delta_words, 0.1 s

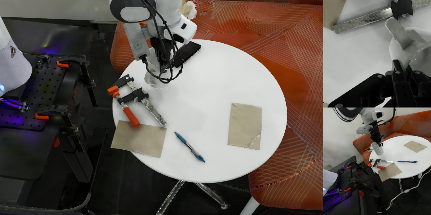R 3 779 683, -1 100 1, -29 -1 96, 7. Camera 931, 0 82 57, 100 0 0

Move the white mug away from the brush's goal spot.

R left 23 up 3 away 35 tipnear 1 ccw 10 tipright 1 close 7
